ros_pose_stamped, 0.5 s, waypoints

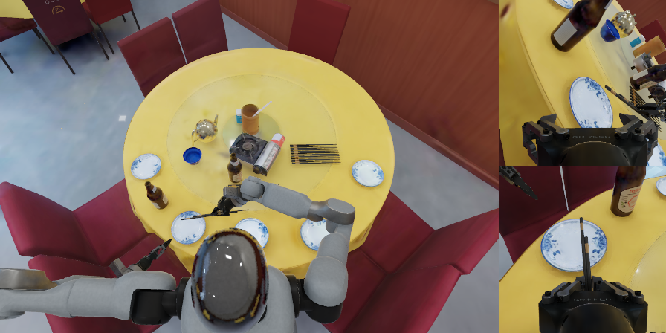R 414 145 86, -5 65 -76, 100 6 -1, 12. L 275 349 97, 75 -36 -55, 19 -69 70, 101. Camera -95 -38 1352, 52 0 -86, -2 -100 -1
right_pose: {position: {x: 0.4137, y: 0.1451, z: 0.0855}, orientation: {x: -0.646, y: -0.681, z: -0.233, w: 0.255}}
right_gripper: {position: 0.0116}
left_pose: {position: {x: 0.2748, y: 0.3494, z: 0.0972}, orientation: {x: 0.848, y: 0.240, z: 0.355, w: 0.312}}
left_gripper: {position: 0.1007}

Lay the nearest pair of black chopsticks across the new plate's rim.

right_pose: {position: {x: 0.3735, y: 0.2751, z: 0.0668}, orientation: {x: -0.609, y: -0.713, z: -0.221, w: 0.267}}
right_gripper: {position: 0.0000}
left_pose: {position: {x: 0.2780, y: 0.3527, z: 0.1282}, orientation: {x: 0.875, y: 0.048, z: 0.444, w: 0.185}}
left_gripper: {position: 0.1015}
